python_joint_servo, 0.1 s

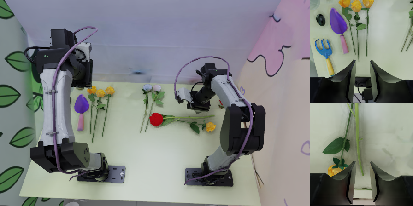R joints 4 92 69 -64 -19 -90, 287 -187 90, 1 33 -94, 100 6 4, 26. L joints 10 79 97 -78 4 10, 271 273 279, 50 2 -86, -1 -100 -3, 26. Camera -157 0 870, 52 1 -86, 3 -100 0
right.servo_j([0.072, 1.613, 1.204, -1.121, -0.338, -1.564])
right.gripper.move(0.026)
left.servo_j([0.182, 1.376, 1.692, -1.364, 0.067, 0.177])
left.gripper.move(0.026)

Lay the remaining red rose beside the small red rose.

right.servo_j([0.078, 1.639, 1.193, -1.134, -0.345, -1.574])
left.servo_j([0.177, 1.381, 1.686, -1.384, 0.072, 0.159])
